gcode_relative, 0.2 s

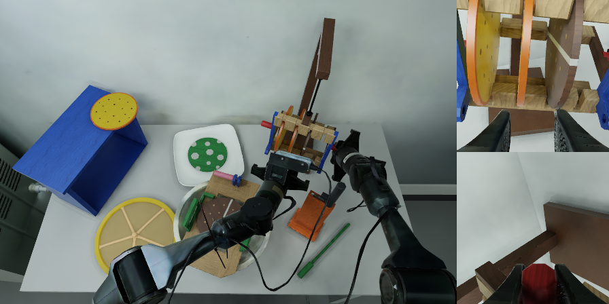R 458 -310 189, 74 -4 -68, -64 29 -71, 17. L 386 -148 238, 81 -39 -43, -39 -92 9, 26. Camera -2 -11 944, 51 2 -86, 0 -100 -2

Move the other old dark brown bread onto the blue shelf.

T1 G91 G1 X0.0 Y0.0 Z0.0 A0.1 B0.0 C-0.1 S0.0
T2 G91 G1 X0.0 Y-9.9 Z-1.6 A0.7 B-1.8 C-0.5 S25.7
